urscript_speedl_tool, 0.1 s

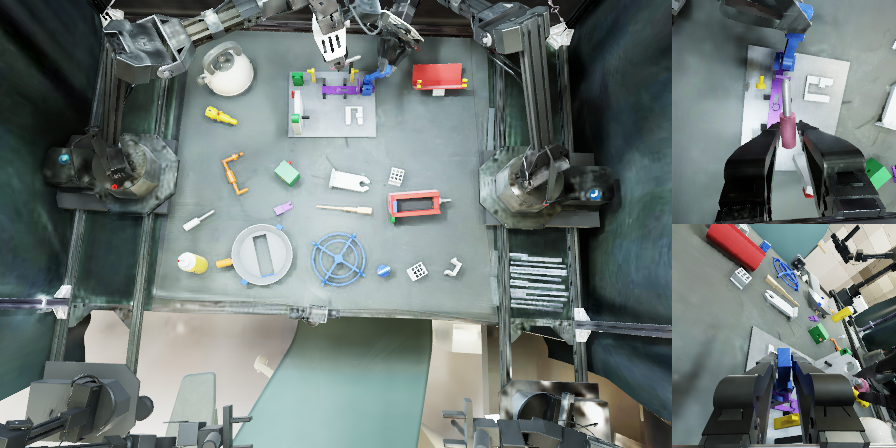R 120 915 543, -36 35 -87, -72 -70 2, 11. L 11 885 543, 30 95 -10, 19 -16 -97, 14. Camera 1016, 0 98 18, 100 0 0

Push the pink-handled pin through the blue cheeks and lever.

speedl(in_tool([-0.009, -0.011, 0.006, 0.00, 0.00, 0.00]), a=5) # right
rq_move(255) # right
speedl(in_tool([0.000, 0.000, 0.000, 0.00, 0.00, 0.00]), a=5) # left
rq_move(255) # left
